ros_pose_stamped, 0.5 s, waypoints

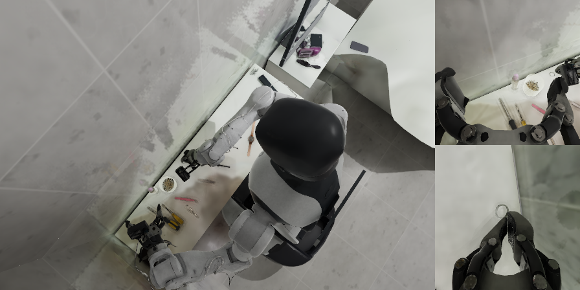R 410 169 34, 45 35 -82, 89 -16 43, 0. L 356 446 282, 89 -37 -28, -39 -92 -3, 120. Camera 144 247 1383, 13 -17 -98, -78 -62 0
right_pose: {position: {x: 0.4104, y: 0.1687, z: 0.0344}, orientation: {x: 0.699, y: 0.649, z: 0.301, w: 0.026}}
right_gripper: {position: 0.0000}
left_pose: {position: {x: 0.3564, y: 0.4461, z: 0.2824}, orientation: {x: 0.781, y: -0.168, z: 0.591, w: 0.108}}
left_gripper: {position: 0.1202}

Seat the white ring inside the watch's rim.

right_pose: {position: {x: 0.4117, y: 0.1712, z: 0.0288}, orientation: {x: 0.700, y: 0.649, z: 0.299, w: 0.025}}
